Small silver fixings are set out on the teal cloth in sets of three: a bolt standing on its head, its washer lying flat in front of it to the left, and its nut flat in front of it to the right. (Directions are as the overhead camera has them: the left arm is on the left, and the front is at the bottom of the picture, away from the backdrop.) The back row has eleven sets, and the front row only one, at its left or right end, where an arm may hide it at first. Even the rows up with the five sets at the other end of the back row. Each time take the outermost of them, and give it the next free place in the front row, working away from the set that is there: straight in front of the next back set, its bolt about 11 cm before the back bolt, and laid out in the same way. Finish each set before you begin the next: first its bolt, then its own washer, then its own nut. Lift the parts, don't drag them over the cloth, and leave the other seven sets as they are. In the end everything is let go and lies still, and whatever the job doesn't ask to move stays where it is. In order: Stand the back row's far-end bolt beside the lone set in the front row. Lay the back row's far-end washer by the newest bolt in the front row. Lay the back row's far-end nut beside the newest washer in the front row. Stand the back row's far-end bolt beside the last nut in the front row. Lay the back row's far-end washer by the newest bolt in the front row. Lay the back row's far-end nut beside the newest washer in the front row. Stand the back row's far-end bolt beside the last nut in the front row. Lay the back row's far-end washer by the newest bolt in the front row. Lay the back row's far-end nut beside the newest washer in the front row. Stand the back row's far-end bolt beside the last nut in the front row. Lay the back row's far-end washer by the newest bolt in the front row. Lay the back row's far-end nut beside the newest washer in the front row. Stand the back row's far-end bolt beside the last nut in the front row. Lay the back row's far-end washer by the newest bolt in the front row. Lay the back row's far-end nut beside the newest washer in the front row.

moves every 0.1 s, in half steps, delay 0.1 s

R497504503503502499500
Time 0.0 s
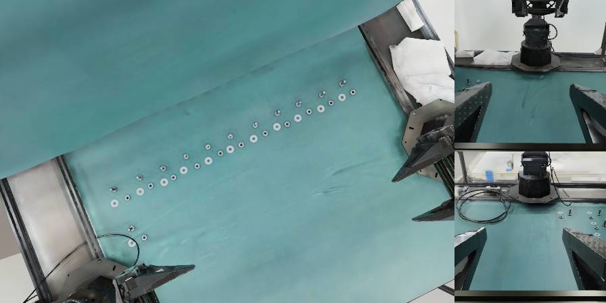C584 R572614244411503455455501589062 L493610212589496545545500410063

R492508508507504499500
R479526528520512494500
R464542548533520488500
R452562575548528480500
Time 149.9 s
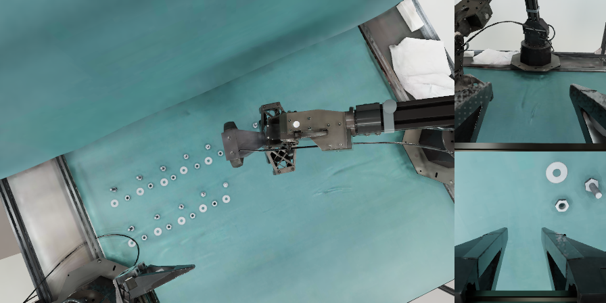C584 R531676276501600500483500599027 L493610212589496545545500410063

R559514569501526498500
R545516548501518498500
R528516525501510498500
R518514514
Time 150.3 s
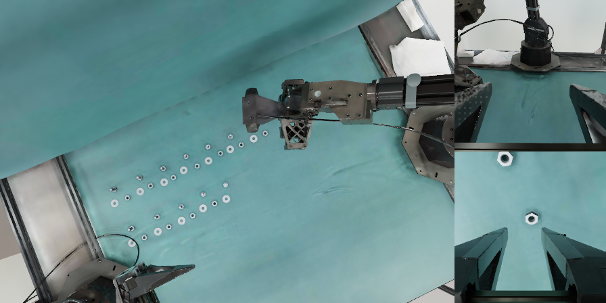C584 R539677288501600500498500600027 L493610212589496545545500410063

R511510509
R510508507
R510508507
R508506506
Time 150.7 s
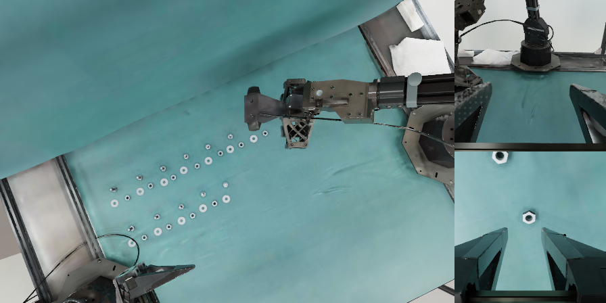C584 R540678288500600500499500600027 L493610212589496545545500410063

R507504505
R505502504
R506502502
hold
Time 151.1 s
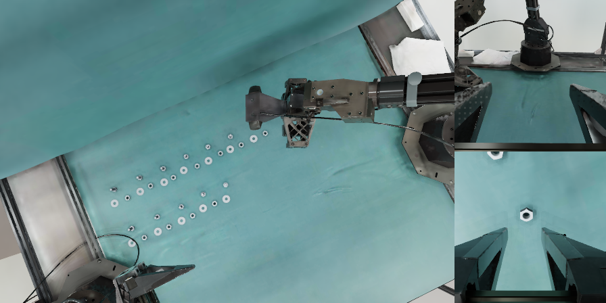C584 R541679289501600500500500600027 L493610212589496545545500410063

hold
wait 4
R500512500
R499520502
R497532501
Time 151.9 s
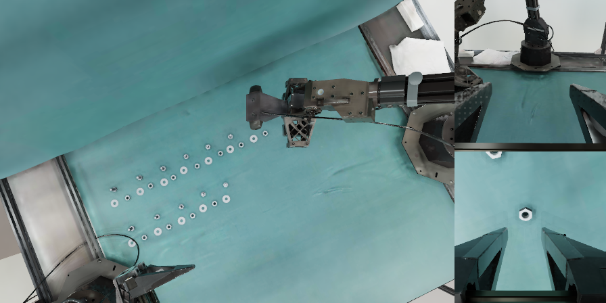C584 R541679289501600500500500600027 L493610212589496545545500410063

R502544501
R504546500
R503540497
R503532499
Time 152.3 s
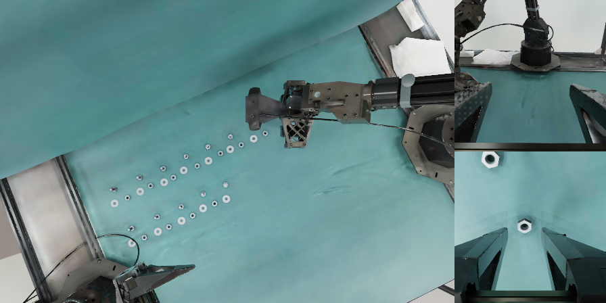C584 R540684289500600500500500600027 L493610212589496545545500410063

R504526500
R504520500
R504516500
R504514500
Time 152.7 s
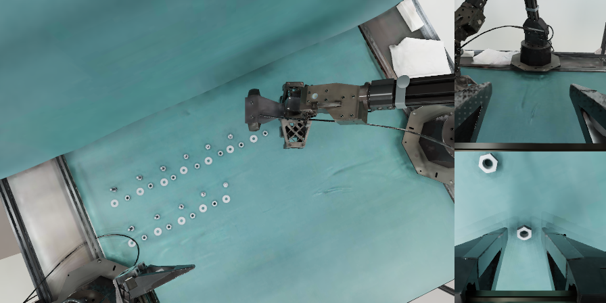C584 R540686289500600500500500600027 L493610212589496545545500410063

R505514498
R504514500
R504510500
R503506499501498498473
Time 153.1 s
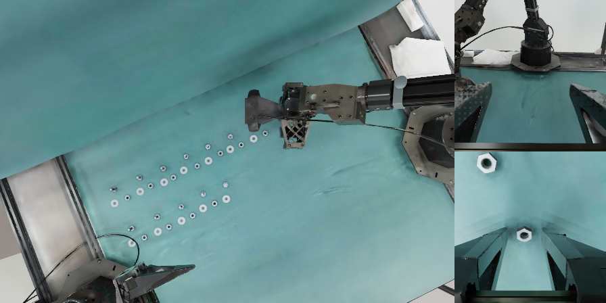C584 R541687289501600500500500600027 L493610212589496545545500410063

R500502500500500500473
R500500500500500500487
R500500500500500500490
R500500500500500500490
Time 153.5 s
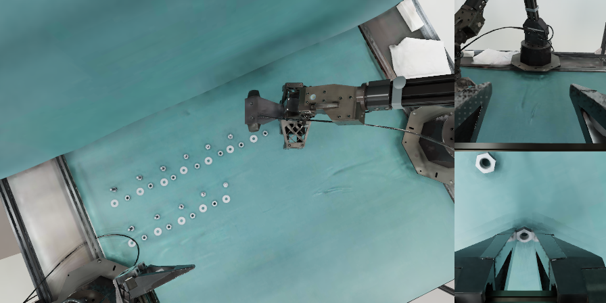C584 R541687289501600500500500600011 L493610212589496545545500410063

R500500500500500500490
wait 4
R501492498
R501484498
R499466497
R496450498
R481438488
R468436477501498507490
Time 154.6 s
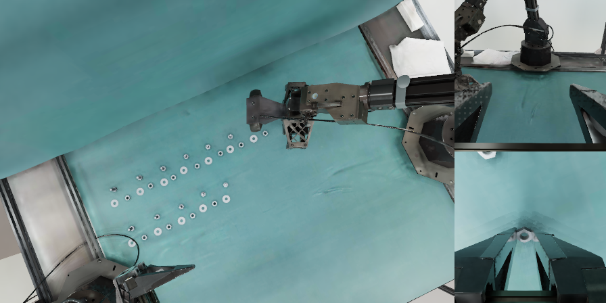C584 R543684289504600500500500600011 L493610212589496545545500410063

R447448442501494507490
R430458411501492507490
R412468381500488504490
R409478369499488502490
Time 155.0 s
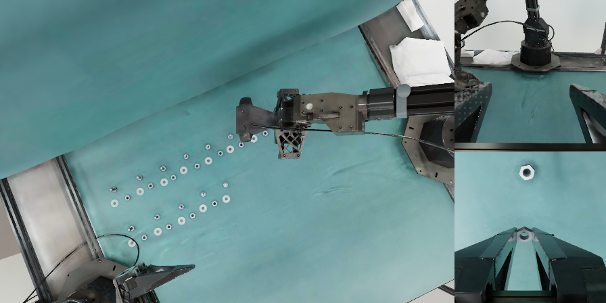C584 R534678280502600500499500600011 L493610212589496545545500410063

R404484364499488502490
R404486364500488504490
R412488377500490504490
R419488386500490504490
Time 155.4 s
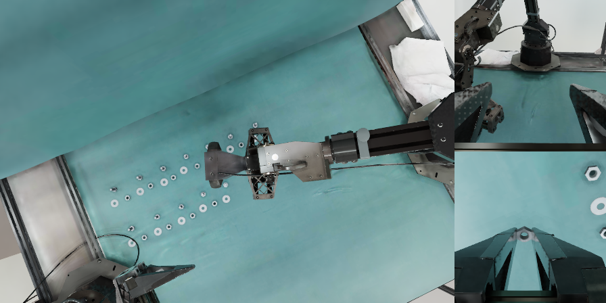C584 R519677258503600501493500600011 L493610212589496545545500410063

R436488416500492504490
R455492439500494504490
R471492466
R483490479
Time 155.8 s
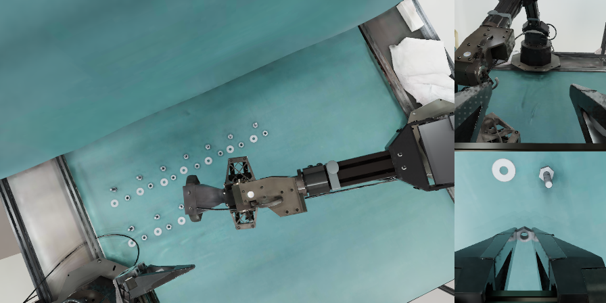C584 R510679245503600501489499599011 L493610212589496545545500410063

R489486486
R492482488
R490478489
R492480488
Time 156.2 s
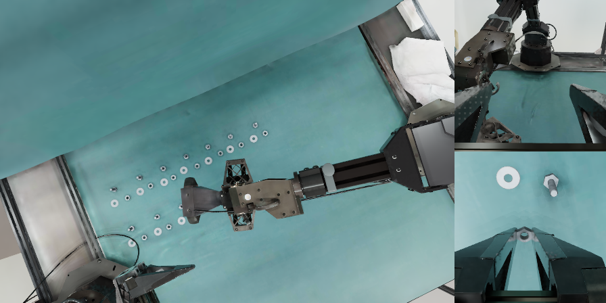C584 R509680244503600501489499599011 L493610212589496545545500410063

R492480488
R493482491
R497496492
R497510497
